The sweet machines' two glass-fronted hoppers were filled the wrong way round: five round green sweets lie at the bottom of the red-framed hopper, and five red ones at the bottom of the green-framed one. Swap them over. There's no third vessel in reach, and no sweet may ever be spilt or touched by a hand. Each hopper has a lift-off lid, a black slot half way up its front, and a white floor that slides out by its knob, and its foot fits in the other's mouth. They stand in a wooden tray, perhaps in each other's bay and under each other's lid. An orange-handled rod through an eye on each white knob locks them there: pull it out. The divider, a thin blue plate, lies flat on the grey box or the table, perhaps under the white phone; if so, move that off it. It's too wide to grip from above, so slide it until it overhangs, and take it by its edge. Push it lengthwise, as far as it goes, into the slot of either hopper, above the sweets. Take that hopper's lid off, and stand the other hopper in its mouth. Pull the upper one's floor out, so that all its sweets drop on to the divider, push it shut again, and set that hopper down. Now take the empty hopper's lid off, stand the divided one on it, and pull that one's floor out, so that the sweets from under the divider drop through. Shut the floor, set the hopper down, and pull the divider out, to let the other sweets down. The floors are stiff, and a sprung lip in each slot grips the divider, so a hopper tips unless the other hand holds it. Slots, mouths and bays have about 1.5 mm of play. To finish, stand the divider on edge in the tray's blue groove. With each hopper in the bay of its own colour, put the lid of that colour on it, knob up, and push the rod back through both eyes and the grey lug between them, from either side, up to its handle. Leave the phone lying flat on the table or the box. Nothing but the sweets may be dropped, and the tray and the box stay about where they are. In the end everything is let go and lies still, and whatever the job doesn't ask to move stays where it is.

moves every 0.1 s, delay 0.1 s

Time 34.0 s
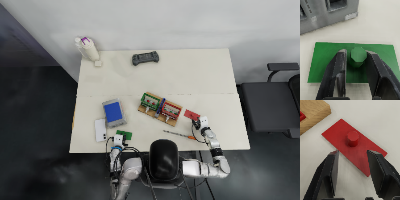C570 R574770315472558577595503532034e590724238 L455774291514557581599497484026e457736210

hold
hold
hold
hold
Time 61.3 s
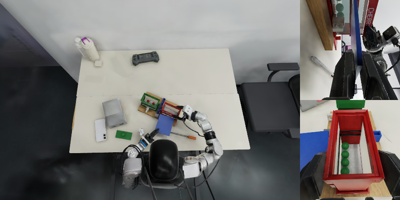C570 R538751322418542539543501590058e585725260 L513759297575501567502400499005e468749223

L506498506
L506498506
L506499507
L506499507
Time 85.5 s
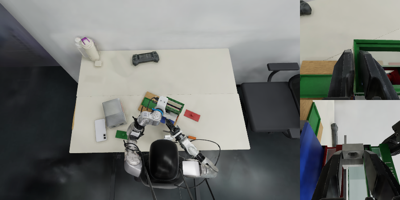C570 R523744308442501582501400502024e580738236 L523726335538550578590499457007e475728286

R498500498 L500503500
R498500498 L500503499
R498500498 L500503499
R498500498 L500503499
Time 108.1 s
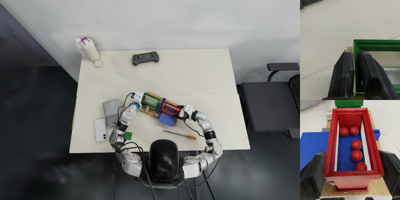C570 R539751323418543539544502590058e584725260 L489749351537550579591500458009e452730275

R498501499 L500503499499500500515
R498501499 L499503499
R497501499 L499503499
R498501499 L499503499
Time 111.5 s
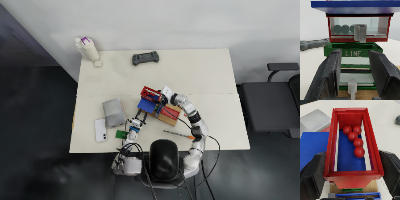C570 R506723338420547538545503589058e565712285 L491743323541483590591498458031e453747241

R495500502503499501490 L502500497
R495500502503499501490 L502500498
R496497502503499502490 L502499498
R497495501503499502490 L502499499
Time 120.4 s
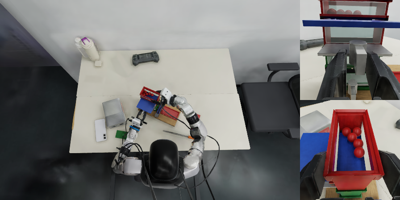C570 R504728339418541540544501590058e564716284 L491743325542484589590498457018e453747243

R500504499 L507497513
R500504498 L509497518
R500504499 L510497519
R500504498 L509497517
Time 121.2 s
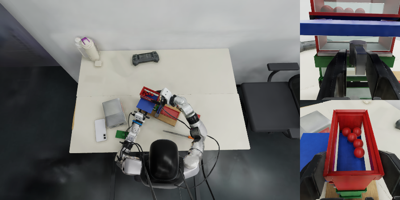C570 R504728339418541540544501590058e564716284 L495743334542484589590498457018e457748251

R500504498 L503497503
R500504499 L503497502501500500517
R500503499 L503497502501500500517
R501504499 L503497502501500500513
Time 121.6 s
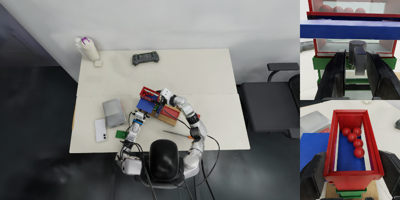C570 R504728339418541540544501590058e564716284 L496743335542484589590498457026e458749252

R501504499 L502498502
R500503499 L502498502
R500504499 L502498501
R501504499 L502498501
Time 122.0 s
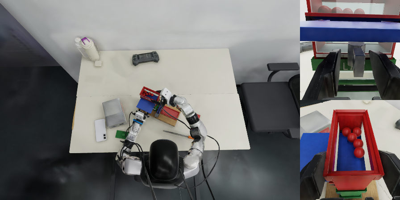C570 R504728339418541540544501590058e564716284 L496743335543484589590498456033e458749252

R501503499 L498498493
R500503499 L495498486
R500503499 L494496483
R500504499 L496493490
R501504499 L497494492
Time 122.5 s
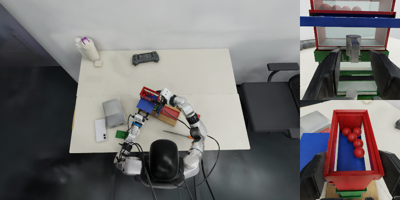C570 R504728339418541540544501590058e564716284 L495744330543485589590498456033e456748248

R501503499 L496496492
R500503499 L495497492
R500504499 L496496493
R501504499 L496496494
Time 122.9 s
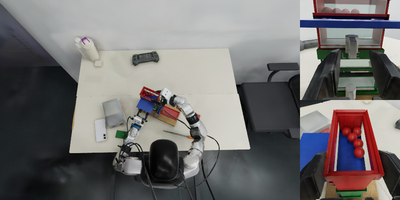C570 R504728339418541540544501590058e564716284 L493743327543484589590499456033e454748245

R501503499 L496496493
R500504499 L496496493e501501491
R500504499 L497497496e502501494
R500503499 L498497499
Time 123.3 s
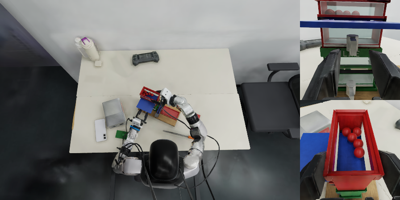C570 R504728339418541540544501590058e564716284 L491743325542484589590498457033e454747243

R501503499
R501504499
R500504499
R500503499
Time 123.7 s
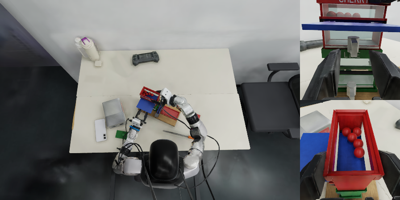C570 R504728339418541540544501590058e564716284 L491742325542483589590498457033e454748242

R500503499
R500504499
R501495499
R501486499
R511477494 L503502498495502495500
R521469490 L505505495490505490500
R518471492502499502490 L504505495491504490500
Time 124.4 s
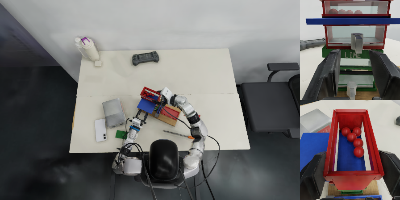C570 R507726338420545539545503589058e566714284 L492743324543485589590495456033e454748242

R517471490504498504490 L505504495492504490500
R524473487504498504490 L505504495491505490500
R531472486504499503490 L506504494490505489500
R531481484503499503490 L506504494490505490500
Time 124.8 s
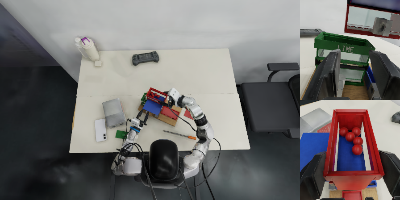C570 R516720334420545539545504589058e573712280 L493744322546490588586480453033e453747240

R531488483503498503490 L506504494490505490500
R533494483504498503490 L505504494490505490500
R520489490506498503490 L504503496493503492500
R515496491506498503490 L503502496493503492500
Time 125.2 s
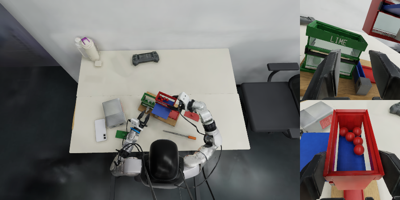C570 R528722328420546538546506589058e581712272 L495745320550495586581466451033e452746239

R517506492506498503490 L503503496492504491500
R524515491505500502490 L504503495491505490500
R515504496506499502490 L503502497494503493500
R510506499507499501490 L503502496493503492500
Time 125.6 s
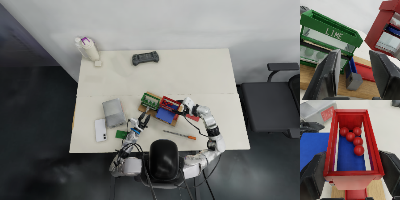C570 R535729324419545537545508589058e585716265 L496746319553498585575455451033e451746238

R508515500507499501490 L504503495491504490500
R510522500505501501490 L504503494490504490500
R506520502506500501490 L504503494489505488500
R503519504506500501490 L505504493487506487500
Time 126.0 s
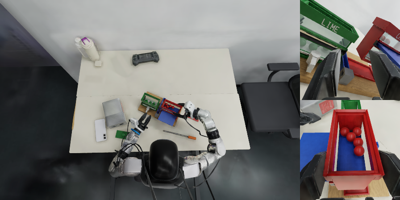C570 R537738322418544538545506589058e586720261 L497747317557501582568443453033e450745238

R502520504505500500490 L506504492485507485500
R503519504504500500490 L507504491485507484500
R502508504504500500490 L508507488486509485500
R502500503504500500490 L510509486486511487500
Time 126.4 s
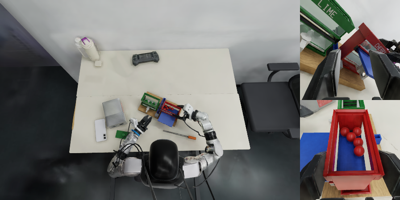C570 R538747322418543538545506589058e585725260 L499748314564504577554426460033e448744238

R502494503504499500490 L511512485487512488500
R502493503504499500490 L511515486487512488500
R502493503503500500490 L507511491491507491500
R501492503504500500490 L505509493489505490500
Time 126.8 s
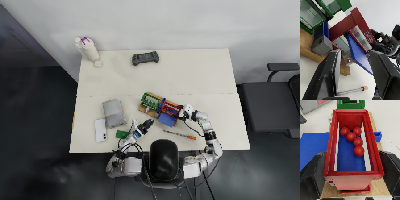C570 R538748322418543538545505589058e584726260 L503752309575506566538414465033e447742238

R501491503504500501490 L504508494487504487500
R501492502504500501490 L505510494484504485500
R501491502503500501490 L505509495483504485500
R500491503504499501490 L505508496484503485500e509507499
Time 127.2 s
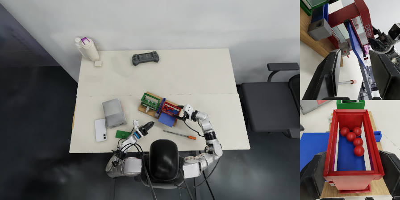C570 R538749322419543539545505589058e584726260 L504754306579505561524406477033e447743238

R500490503504499501490 L504508496485503486500e511509497
R501490503504500500490 L501506498488502489500
R501491503504500500490 L500507497488502490500
R501491503504500500490 L502507497487502489500
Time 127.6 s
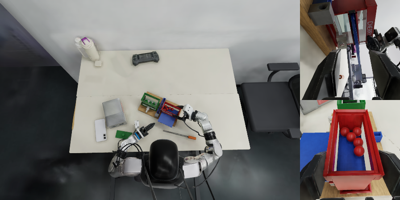C570 R538748322418543538545505589058e584726260 L506756304582503558510401492033e450745238

R502491503503500501490 L502506498489501490500e512508498
R502492503503500501490 L502504498493501493500e511508497
R501492503503500501490 L500501500497500497500
R501491503503500501490 L498503500
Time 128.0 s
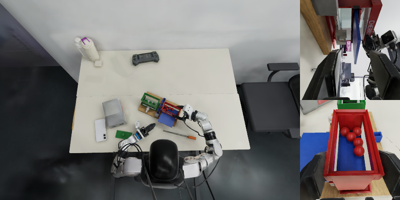C570 R538748322418543538545505589058e584726260 L507757304583501556500400501033e452747237

R501491503503500501490 L500502500
R501491503503500501490
R501491503504500501490
R501491503504500501490
R501491503504500501490
R501491503504500501490
R501491503504500501490
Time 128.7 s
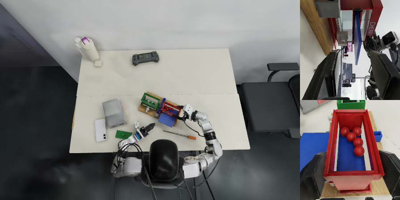C570 R538748322419543539545505589058e584726260 L507758304582502557501400502033e453747237

R501492503
R500495502
R500497501
R500497501
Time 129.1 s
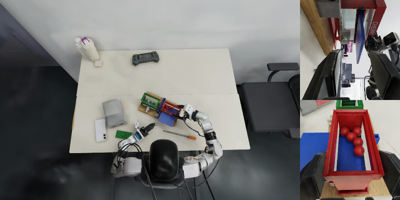C570 R538747323418542540545503589058e584725260 L507758304582502557501400503033e453747237

R500497501
R500497501
R500497501
R500497501
R500497501
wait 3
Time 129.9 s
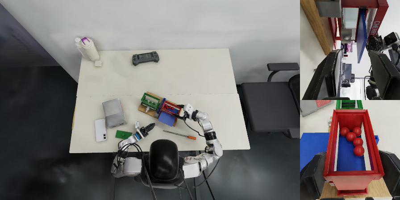C570 R538746323418542540545502589058e584725260 L507758304582502557501400503033e453747237

hold
R501502500500499499490
R501504500
R502507500501499499490
R502509500
R500510499500498499490
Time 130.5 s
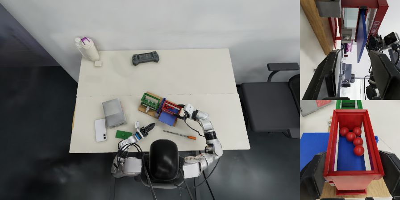C570 R538746323418541540544501590058e584725260 L507758304582502557501400503033e453747237

R500511499
R501511499
R501510499
R501511498500500500490
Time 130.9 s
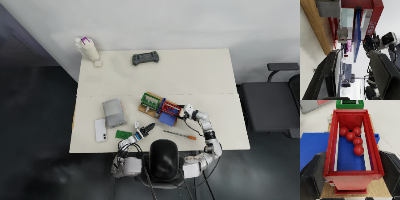C570 R538749323417541539543501590058e584726260 L507758304582502557501400503033e453747237

R500512498
R500509498
R500506498
R500505498
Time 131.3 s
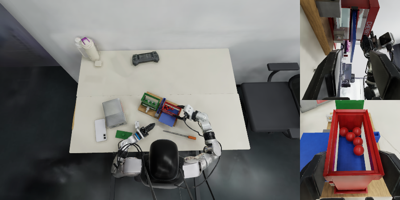C570 R539750323417540539543501590058e583728260 L507758304582502557501400503033e453747237

R500505498
R500505498
R500505498
R500505498
R500505498
R500505499
R499504499
R500504499
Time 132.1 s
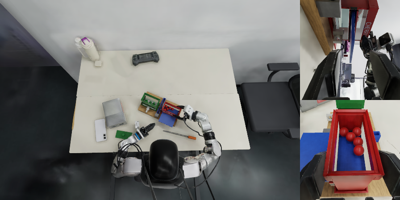C570 R539751323417540539543500590058e583728260 L507758304582502557501400503033e453747237

R500503499
R500503499
R499503499
R500503499
R500503499
R500503499
R500503499
R500503499
R500503499
R500503499
R500503499
R500503499
R499502499
R499502499
R499502499 L507501502
R500502499 L514502505501499499500
R500502499 L520502511
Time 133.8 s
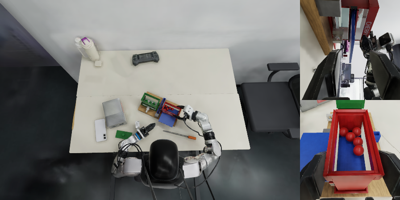C570 R539751323417540539543500590058e583728260 L508758304582501557499400503033e454747238

R500502499 L521502515e524512512
R500502499 L520502515e525511513
R500502499 L518503514
R500502499 L514504512500501503500
